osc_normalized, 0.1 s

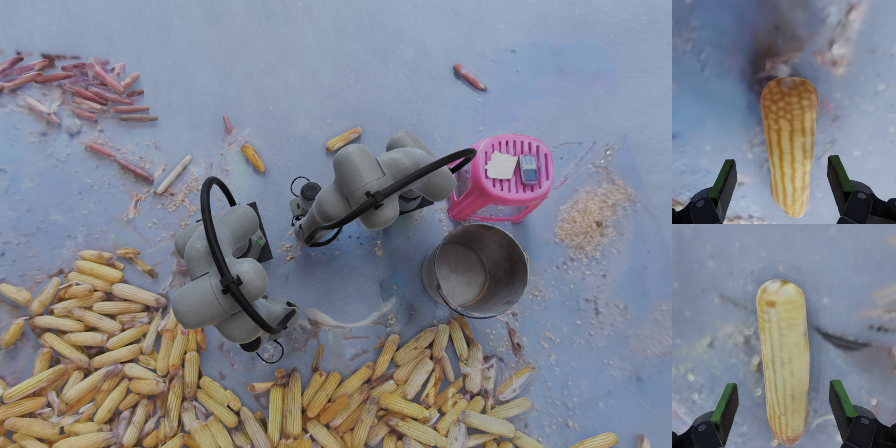R 298 -341 48, -11 1 -99, 79 60 -9, 76. L -52 -15 39, 1 1 -100, -73 -68 -1, 76. Camera 307 -56 1672, -18 6 -98, 32 95 0

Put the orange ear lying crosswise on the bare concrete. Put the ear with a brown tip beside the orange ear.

[-0.005, 0.001, -0.034, 0.000, -0.001, -0.004, -0.77, 0.001, 0.000, -0.032, 0.000, 0.000, 0.000, -0.77]
